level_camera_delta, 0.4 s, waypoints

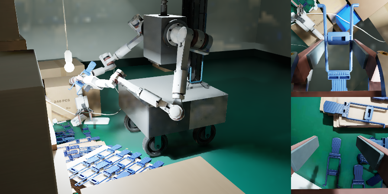R -426 854 1802, 21 93 -30, -86 3 -51, 73. L -377 469 1542, -66 18 73, -64 -65 -41, 55. Base. Head -5 58. Camera 975, 0 34 94, 100 0 0

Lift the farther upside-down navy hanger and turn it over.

R468557582526515517502 L500500500500500500488 E501500
